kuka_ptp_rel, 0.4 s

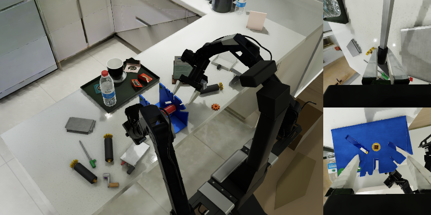R joints 16 138 -103 42 45 117, 405 -83 109, -7 74 -67, -99 5 16, 98. L joints -20 120 -57 -12 9 75, 431 213 81, 58 -5 -81, -81 -1 -58, 19. Camera -235 649 1148, 48 -45 -75, -69 -73 0

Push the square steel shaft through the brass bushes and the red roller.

R: GRIP(98.9)
L: PTP_REL {A1 0.89, A2 0.82, A3 2.95, A4 -5.76, A5 -3.83, A6 -0.28}
L: GRIP(2.6)
